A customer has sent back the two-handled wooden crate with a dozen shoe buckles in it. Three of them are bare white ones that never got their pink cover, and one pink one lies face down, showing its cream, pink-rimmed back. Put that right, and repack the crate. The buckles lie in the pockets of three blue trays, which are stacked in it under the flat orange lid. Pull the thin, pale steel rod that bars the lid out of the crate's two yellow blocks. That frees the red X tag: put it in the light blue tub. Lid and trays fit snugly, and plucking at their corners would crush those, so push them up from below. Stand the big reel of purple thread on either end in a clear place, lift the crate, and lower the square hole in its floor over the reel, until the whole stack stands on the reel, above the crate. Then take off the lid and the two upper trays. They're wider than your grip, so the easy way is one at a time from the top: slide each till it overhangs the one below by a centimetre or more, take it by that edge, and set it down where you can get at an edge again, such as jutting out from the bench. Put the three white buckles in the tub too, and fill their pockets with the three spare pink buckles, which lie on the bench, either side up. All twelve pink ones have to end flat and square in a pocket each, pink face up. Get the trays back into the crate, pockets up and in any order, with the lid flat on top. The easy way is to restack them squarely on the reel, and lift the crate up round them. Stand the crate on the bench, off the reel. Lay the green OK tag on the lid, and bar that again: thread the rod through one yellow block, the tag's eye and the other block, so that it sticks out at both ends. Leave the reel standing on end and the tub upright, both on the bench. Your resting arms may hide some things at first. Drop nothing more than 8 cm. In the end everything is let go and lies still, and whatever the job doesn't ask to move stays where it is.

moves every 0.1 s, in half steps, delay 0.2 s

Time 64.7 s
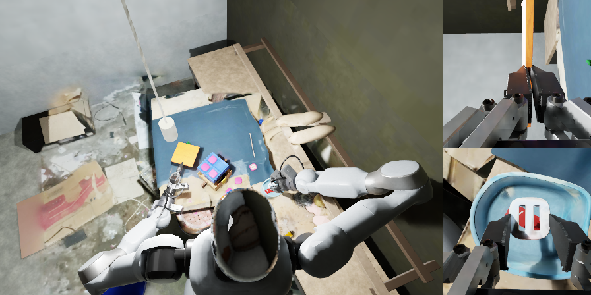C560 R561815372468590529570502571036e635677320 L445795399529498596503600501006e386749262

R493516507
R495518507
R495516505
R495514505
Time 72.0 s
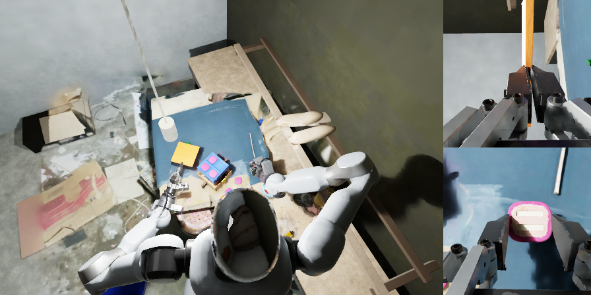C560 R538819407473568568594503535039e619701340 L445795399529498596503600501006e386749262

R440416528512488518490
R438418529512488518490
R441416530514490518490
R438418527513488516490
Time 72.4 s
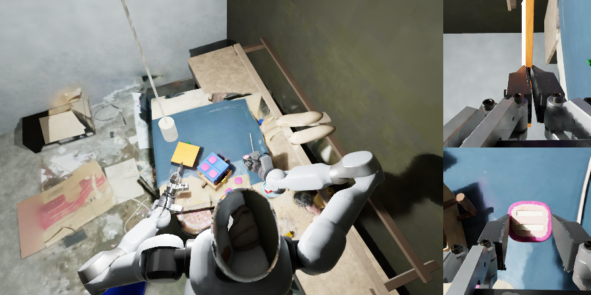C560 R527803412460559570590511543039e620698339 L445795399529498596503600501006e386749262

R438418527511488516490
R463448520529470480490e490476510
R486478509545454442490e474460522
R502502502550450427490
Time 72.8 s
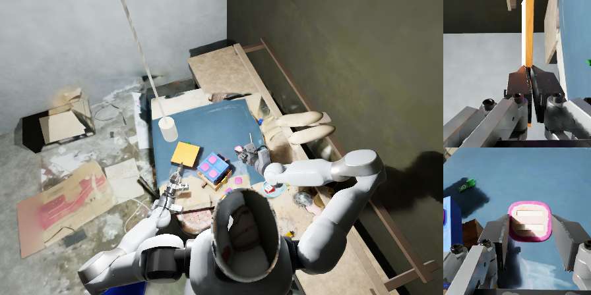C560 R515788417448548571582506556039e619693340 L445795399529498596503600501006e386749262

R502502502552448426490
R504502501550448427490
R507502503550450425490
R507500503552450424490
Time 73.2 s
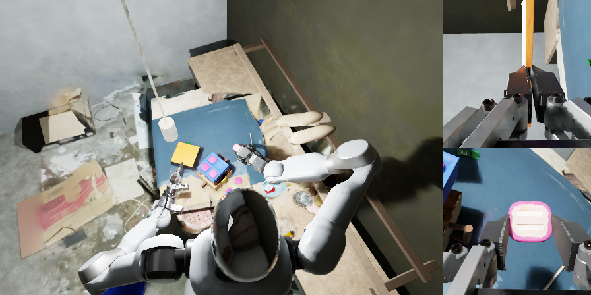C560 R515788417448549569544446572039e610684346 L445795399529498596503600501006e386749262

R504502501552448426490
R504502501552448426490
R507502503552448424490
R507500503552448424490e404450517
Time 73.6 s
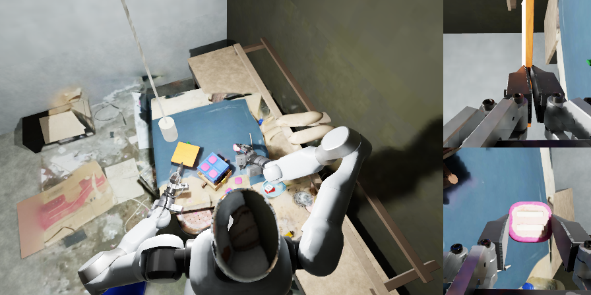C560 R514788416449550569481414548039e595672352 L445795399529498596503600501006e386749262

R507500503552450424490e398458512
R509502502552450424490
R504500501552448424490
R509500504540444425490e377460488
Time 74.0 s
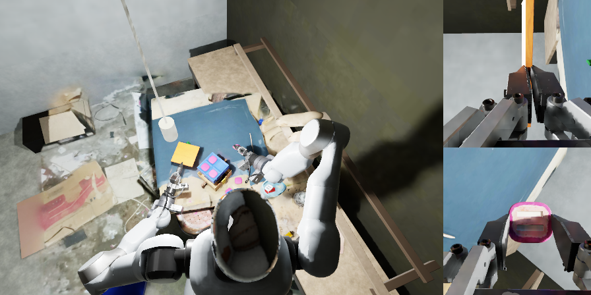C560 R513788416450551570424436492039e571662354 L445795399529498596503600501006e386749262

R507500505520466455490e438472488
R513490516507492486490
R506498507
hold
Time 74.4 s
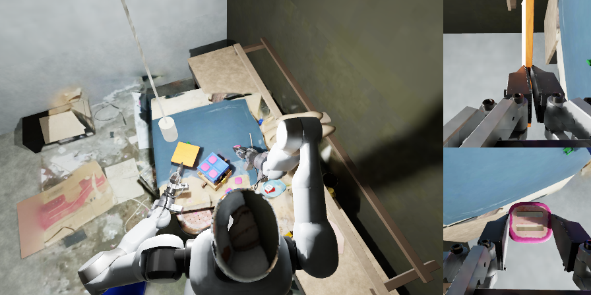C560 R514788416450555567414460469039e558658354 L445795399529498596503600501006e386749262

hold
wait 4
R483502487501490496490
R483502487501490496490
R491498494
